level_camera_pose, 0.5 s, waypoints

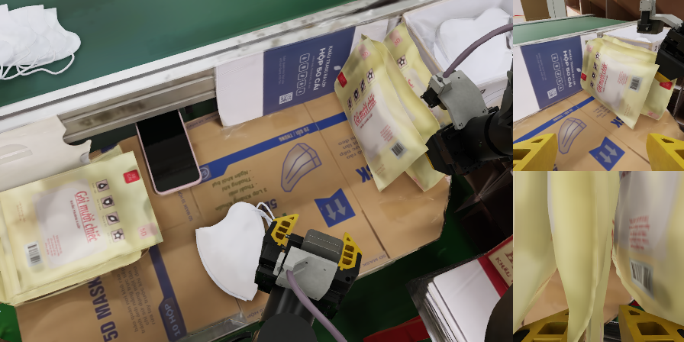R 271 687 351, -23 92 32, 86 3 51, 20. L 76 628 203, 36 13 92, 93 1 -37, 59. Camera 806, 0 91 42, 100 0 0
R568672338477592532586503551020 L519657301536513592593501463059

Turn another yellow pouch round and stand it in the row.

R567673338478593531586503551006 L519657301535513593594501465060
